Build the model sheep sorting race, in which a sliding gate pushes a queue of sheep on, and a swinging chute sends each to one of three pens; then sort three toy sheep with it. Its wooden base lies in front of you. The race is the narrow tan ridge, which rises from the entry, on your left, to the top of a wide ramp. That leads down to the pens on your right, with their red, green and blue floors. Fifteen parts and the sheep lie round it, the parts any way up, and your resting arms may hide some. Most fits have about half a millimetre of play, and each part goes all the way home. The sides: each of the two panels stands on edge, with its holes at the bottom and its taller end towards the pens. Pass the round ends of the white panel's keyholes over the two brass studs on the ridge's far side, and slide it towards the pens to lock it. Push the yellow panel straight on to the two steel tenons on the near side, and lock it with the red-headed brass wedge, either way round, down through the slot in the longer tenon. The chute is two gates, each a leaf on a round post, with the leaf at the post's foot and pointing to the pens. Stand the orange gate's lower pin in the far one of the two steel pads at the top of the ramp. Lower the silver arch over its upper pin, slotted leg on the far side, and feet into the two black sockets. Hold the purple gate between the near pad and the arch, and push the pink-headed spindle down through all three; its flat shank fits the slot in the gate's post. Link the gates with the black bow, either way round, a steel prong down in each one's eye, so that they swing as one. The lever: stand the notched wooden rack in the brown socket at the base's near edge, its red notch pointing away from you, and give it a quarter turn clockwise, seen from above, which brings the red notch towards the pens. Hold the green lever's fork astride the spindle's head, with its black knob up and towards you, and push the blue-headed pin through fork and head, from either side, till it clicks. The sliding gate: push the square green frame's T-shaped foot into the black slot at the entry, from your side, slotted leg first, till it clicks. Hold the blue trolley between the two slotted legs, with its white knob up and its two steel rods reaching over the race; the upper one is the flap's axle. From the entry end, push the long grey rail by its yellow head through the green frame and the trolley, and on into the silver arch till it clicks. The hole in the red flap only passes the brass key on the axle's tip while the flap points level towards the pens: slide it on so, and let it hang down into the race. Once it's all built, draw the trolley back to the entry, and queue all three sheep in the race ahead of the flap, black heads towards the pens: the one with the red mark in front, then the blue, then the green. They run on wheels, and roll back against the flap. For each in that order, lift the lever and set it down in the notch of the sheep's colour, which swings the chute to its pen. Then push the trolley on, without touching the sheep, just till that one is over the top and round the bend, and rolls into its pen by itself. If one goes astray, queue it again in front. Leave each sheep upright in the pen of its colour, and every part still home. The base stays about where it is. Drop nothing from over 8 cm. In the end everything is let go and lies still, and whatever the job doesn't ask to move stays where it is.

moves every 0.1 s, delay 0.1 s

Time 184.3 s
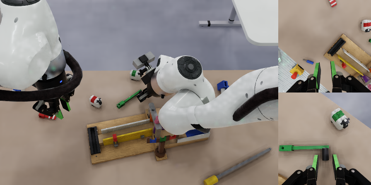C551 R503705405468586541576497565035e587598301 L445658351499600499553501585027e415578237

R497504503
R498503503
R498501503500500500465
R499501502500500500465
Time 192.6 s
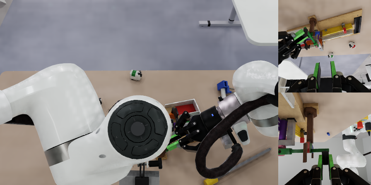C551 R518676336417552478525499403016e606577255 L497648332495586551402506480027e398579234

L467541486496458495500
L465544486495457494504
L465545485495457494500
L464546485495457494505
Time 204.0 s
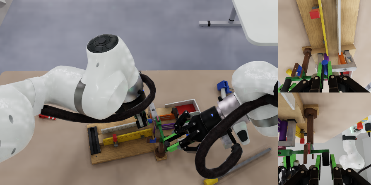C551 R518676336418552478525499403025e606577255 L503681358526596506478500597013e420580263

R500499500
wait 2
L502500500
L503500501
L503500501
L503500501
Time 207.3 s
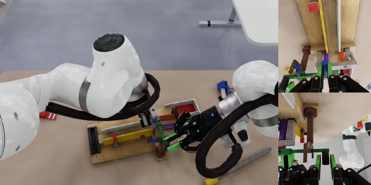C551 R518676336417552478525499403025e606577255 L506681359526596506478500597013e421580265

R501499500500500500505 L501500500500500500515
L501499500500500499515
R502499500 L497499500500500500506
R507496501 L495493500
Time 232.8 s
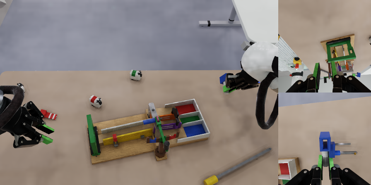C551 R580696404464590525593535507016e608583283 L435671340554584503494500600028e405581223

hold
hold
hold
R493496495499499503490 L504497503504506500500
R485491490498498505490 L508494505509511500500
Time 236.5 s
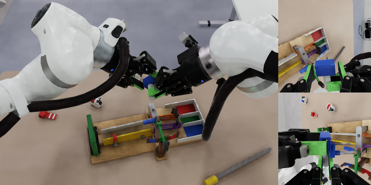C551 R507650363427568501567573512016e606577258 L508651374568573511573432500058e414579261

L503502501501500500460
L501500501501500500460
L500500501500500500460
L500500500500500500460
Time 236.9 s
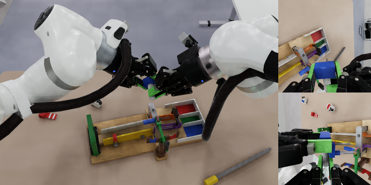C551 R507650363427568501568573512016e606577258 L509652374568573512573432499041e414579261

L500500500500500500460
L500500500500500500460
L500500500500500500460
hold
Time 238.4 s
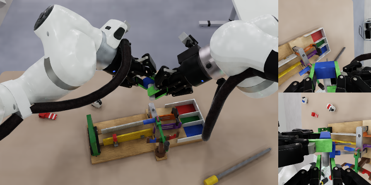C551 R507650363426568501567573512028e606577258 L509652374568573512573432499041e414579261

R510492499500500500506
R517486499500500500506
R522482499500500500506 L497502500492492499490
R520483498 L494505500484483498490
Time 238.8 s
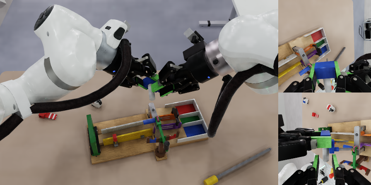C551 R513645363426567501567573512034e607577256 L508652374568573512573431506041e414579261

R511492499 L492507498480480497490
R504498499 L493507497480479497490
R500502499 L493506495480478497490
L494505493480478497490
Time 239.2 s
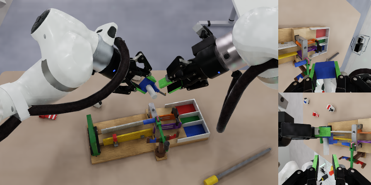C551 R515643362426567500567573512034e608576253 L505655373567573511561437548041e414579261

L495505491480478497490
L495505491480478497490
L496503492483481497490
L497502492485484498490
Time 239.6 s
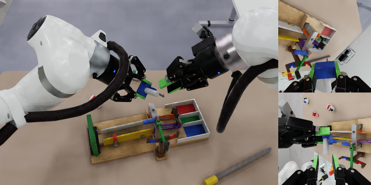C551 R515643363426567500567573511034e608576253 L504657370567573511540451577041e413578259

L498501496492492499490
hold
hold
hold
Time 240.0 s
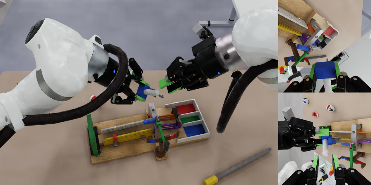C551 R515643362426567501567573512034e608576253 L503658369567573511531458586041e412578258

hold
R495505501
R489510502500501500500
R486513502
R488510502
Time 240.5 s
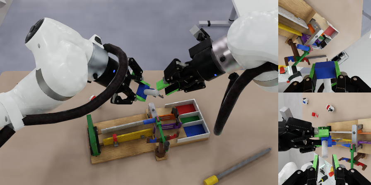C551 R513645363426568501567573511034e608576254 L503658369567573511531459586041e412578258

R491506502
R492505502
R493505501
R494504501
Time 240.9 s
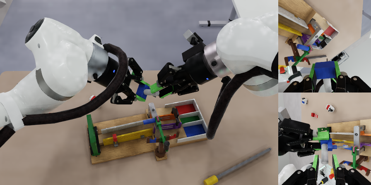C551 R510649363427568501568573511034e606577257 L503658369567573511531459586041e412578257

R494504501
R493505502
R494505502
R497502502500500500466
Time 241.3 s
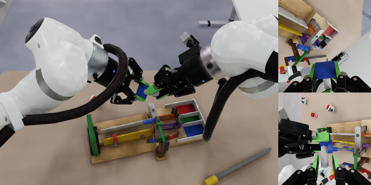C551 R508650363427568501568573511034e606577258 L503658369567573511531459586041e412578257

R498500501500500500466
R499499501500500500468
R499500501500500500478
R500501501500500500483
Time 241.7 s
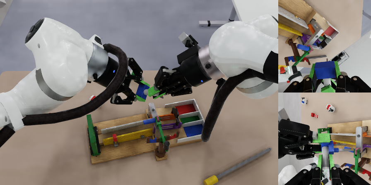C551 R507650363427568501568573511017e606577258 L503658369567573511531459586041e412578257

R500501501500500500483
R500501501500500500483
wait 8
L500499500500500500514
L500498499500500500511
L499498499500500500511
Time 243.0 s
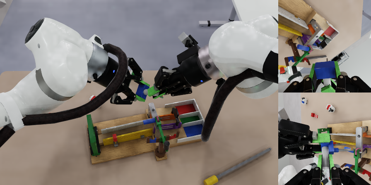C551 R507651363427568502568573511017e605577258 L503657369567573511531458586047e412578257

R499498499 L498499499500500500505
R498495498 L491496499
R499497498 L485490498
R500499498 L481484497
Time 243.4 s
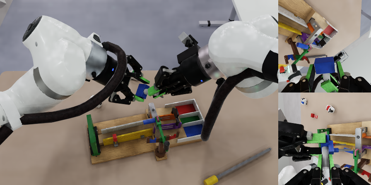C551 R507651364427568502568573511017e605577259 L501654369568573511531458585052e411578255

R500499498 L481485496
R501498501495505499490 L489494498
R502497505491510497490 L496501499
R507494516486517494490 L497497499
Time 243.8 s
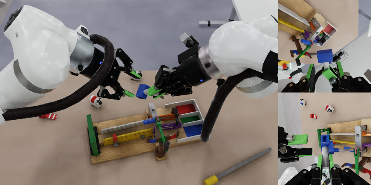C551 R508651364428569502569572501017e605577260 L496649367568573511531458586052e408577251

R510491526481522493490 L493488498501501501500
R513490534478524492490 L499482487512512504500
R513489536477524492490 L509483477521522507500
R514488537477525492490 L524494469526526509500
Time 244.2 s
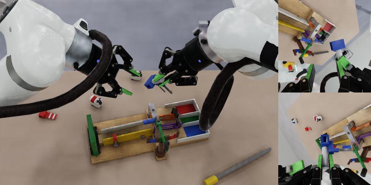C551 R513647376437577503568558455017e604578267 L498642362566574512547447571052e406577247

R514487537477525492490 L527505468528527509500
R514487537477524492490 L531515467529528509495
R513487537476524492490 L532517466529528509495
R512488533477524493490 L535522466529528509494
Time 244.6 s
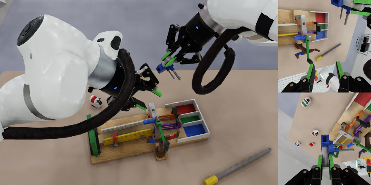C551 R519642391446584497547528416017e601583281 L511645348561577517575436517047e404578241

R511489530479523493490 L536526467529528509500
R506492519484517494490 L536533468528528509500
R502495511488512495490 L537536468528528509500
R500498504494506498490 L537542470528527508500
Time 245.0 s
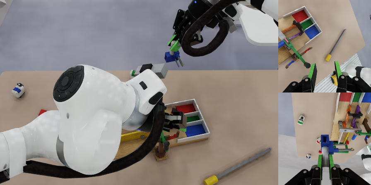C551 R523639400451587489523501403017e599590294 L527656332560577523577453457044e407578242

L535545471528526508500
L531552475526525507500
L529554478524523507500
L521558485519518506500
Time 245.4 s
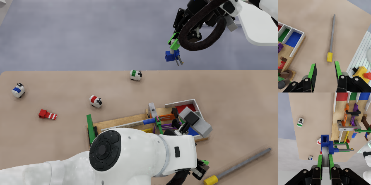C551 R523639400452587489522500402017e599591296 L541677320562573529556485418044e418578251

L516558489515515505500
L508547497509509502500
L503542498504506501500e528512525
L501527497
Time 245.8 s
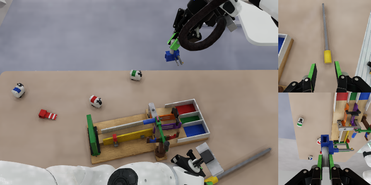C551 R523639400452587489522500402017e599591296 L545697317562572530544500410044e430582260

L502503499
L499495500
L497502501
L498504500
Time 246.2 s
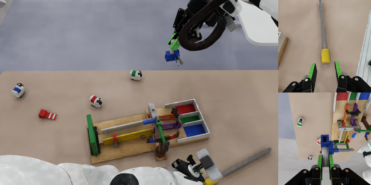C551 R523639400452587489522500402017e599591296 L546697317563572530544499410044e434583263

L498503501
L498503501
L498503501
L499503501
L499503501
L499502501
hold
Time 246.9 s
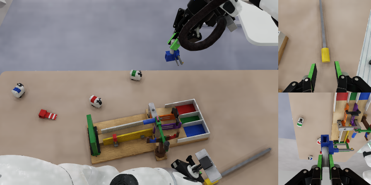C551 R523639400452587489522500403017e599591296 L546697317562572530544500410044e435583263

hold
L503505502
L507508504
L513513506
L515515507500499499500
L514515507
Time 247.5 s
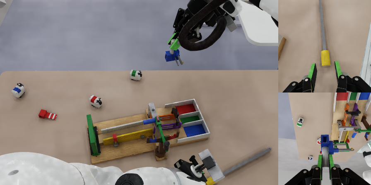C551 R523639400452587489522500403017e599591296 L550702319563572530544499410044e439586266

L513514507
L509510505
L506507504
L503504502
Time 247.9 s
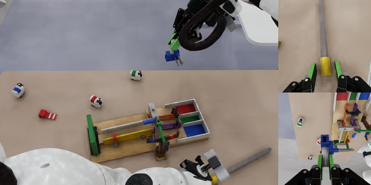C551 R523639400452587489522500403017e599591296 L554706321563572531545499411044e444589269

L503503501
L502502500501500500460
L500502500500500500460
L499501501500500500460
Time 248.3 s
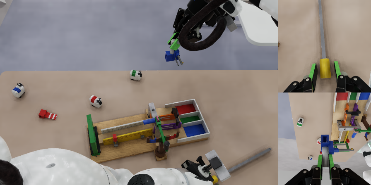C551 R523639400452587489522500403017e599591296 L555706321563571531545499411031e446590270

L499501501500500501469
L500501500500500501478
L500501499500500501478
L499502499500500500478
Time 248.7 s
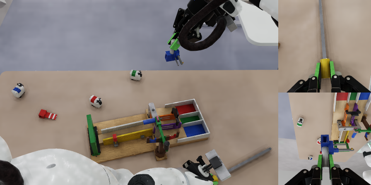C551 R523639400452587489522500403017e599591296 L555706321563571531545500411022e446590270

L499502500
hold
hold
hold
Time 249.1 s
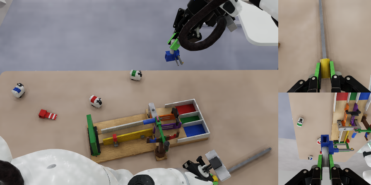C551 R523639400452587489522500403017e599591296 L555706321563571531545500411022e444589269

L499494500
L499487500
L499474499
L499467499
L499479499
L499494499
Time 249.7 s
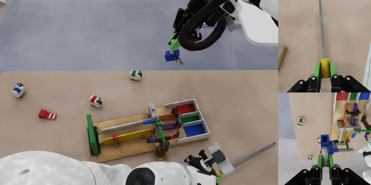C551 R523639400452587489522500403017e599591296 L555697321563571531545499411022e440586266

L499503500
L500500501
hold
hold
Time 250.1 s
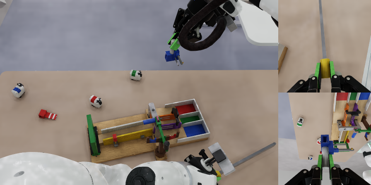C551 R523639400452587489522500403017e599591296 L555696321563571531545500411022e438585264

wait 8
L498488499
L497476500
L489459501
L482453502
L469452504
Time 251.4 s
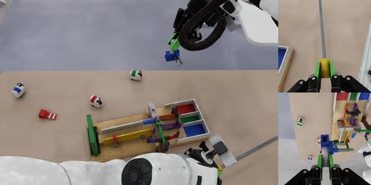C551 R523639400452587489522500403017e599591296 L551681322563571531545499411022e428581258

L462455505
L454463508
L452467507500502501490
L447473508
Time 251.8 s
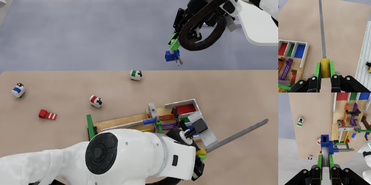C551 R523639400452587489522500403017e599591296 L533664325563571531544500410022e405578248

L445475509499503500490
L444480508500503500490
L444483509500504500490
L443486509500503500490
